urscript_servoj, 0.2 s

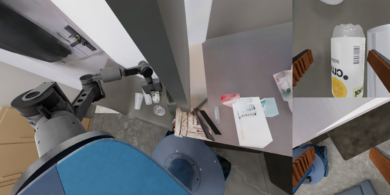R joints 57 14 -109 -84 -98 -147, 489 -487 453, 12 0 -99, 0 -100 0, 68. L joints -3 46 -73 -86 69 115, 412 411 77, -29 -11 -95, -60 79 9, 67. Base. Head 42 79. Camera 321 38 790, 4 52 -85, 52 -74 -43
servoj([0.9963, 0.2414, -1.9035, -1.4727, -1.7183, -2.5612]) # right
rq_move(0) # right
servoj([-0.0527, 0.7953, -1.2727, -1.5049, 1.2121, 2.0020]) # left
rq_move(4) # left
set_base([0.000, 0.000, 0.0000])
set_head([0.7337, 1.3721])

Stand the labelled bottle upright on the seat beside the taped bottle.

servoj([-0.0570, 0.7896, -1.2422, -1.5570, 1.2159, 2.0536]) # left
rq_move(0) # left
set_base([0.000, 0.000, 0.0005])
set_head([0.7321, 1.3726])
